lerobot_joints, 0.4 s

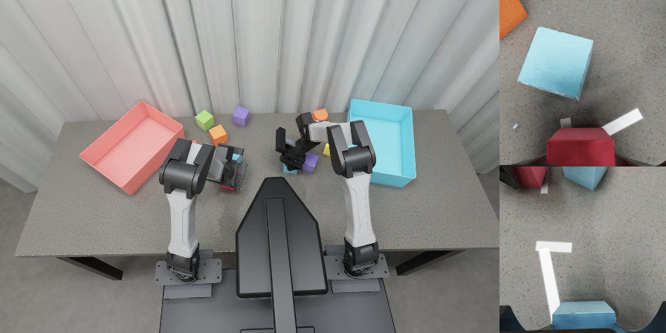R joints 11 135 86 -30 -31 -69, 422 -108 29, 5 54 -84, 99 -10 -1, 50. L joints -18 120 48 13 1 1, 352 137 18, 48 -17 -86, -33 -94 0, 74. Camera -179 47 1062, 50 1 -87, -3 -100 -2
{"right_j1.pos": 11.4, "right_j2.pos": 135.3, "right_j3.pos": 86.0, "right_j4.pos": -30.3, "right_j5.pos": -31.1, "right_j6.pos": -69.4, "right_grip.pos": 67, "left_j1.pos": -17.6, "left_j2.pos": 119.9, "left_j3.pos": 47.7, "left_j4.pos": 12.7, "left_j5.pos": 1.0, "left_j6.pos": 1.4, "left_grip.pos": 100}

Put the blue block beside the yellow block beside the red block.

{"right_j1.pos": 12.4, "right_j2.pos": 128.9, "right_j3.pos": 85.7, "right_j4.pos": -33.4, "right_j5.pos": -31.0, "right_j6.pos": -68.2, "right_grip.pos": 41, "left_j1.pos": -17.3, "left_j2.pos": 108.4, "left_j3.pos": 48.3, "left_j4.pos": 4.8, "left_j5.pos": 0.9, "left_j6.pos": 1.3, "left_grip.pos": 100}
